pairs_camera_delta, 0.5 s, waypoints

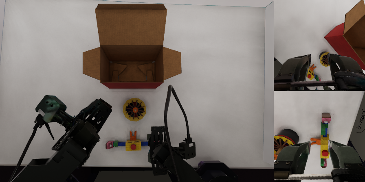R 53 192 721, -19 4 98, 2 100 -4, 36. L -125 69 569, -5 -19 98, 65 -75 -11, 39. Camera 854, 1 -7 -100

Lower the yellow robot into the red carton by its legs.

R: position x=+7 y=+9 z=+18 rotation rx=-2.1 ry=+2.4 rz=+0.2 grip=+1 | L: position x=+13 y=+56 z=+34 rotation rx=-6.2 ry=+6.2 rz=-18.7 grip=+1
